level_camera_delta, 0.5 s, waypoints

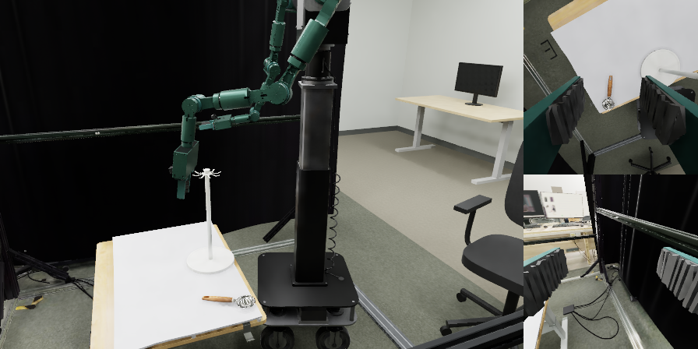R -332 494 2159, -99 17 0, 0 0 100, 80. L -269 513 1235, -15 99 2, 9 -1 100, 49. Base. Camera 957, 0 34 94, 100 0 0

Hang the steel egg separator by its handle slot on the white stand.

R502522504501500507500 L506523500499501492499 B500500500
